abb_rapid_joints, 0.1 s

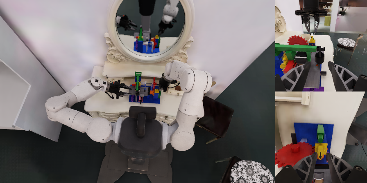R joints 53 -84 -84 -100 -87 5 -44, 407 -122 172, -2 25 -97, -100 -3 1, 22. L joints -9 -18 34 -104 -68 -12 -49, 357 96 182, 2 -93 -37, -100 -3 2, 37. Camera -199 12 1242, 47 2 -88, 6 -100 1
T_ROB_R: MoveAbsJ [53.0,-84.0,-83.9,-99.8,-86.7,4.9,-44.0], vmax, fine, tool0;
T_ROB_R: g_MoveTo 22.1;
T_ROB_L: MoveAbsJ [-8.9,-18.1,34.0,-104.3,-67.7,-12.0,-49.3], vmax, fine, tool0;
T_ROB_L: g_MoveTo 36.9;

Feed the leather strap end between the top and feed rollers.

T_ROB_R: MoveAbsJ [56.7,-83.4,-84.7,-99.6,-86.3,5.0,-47.2], vmax, fine, tool0;
T_ROB_R: g_MoveTo 22.0;
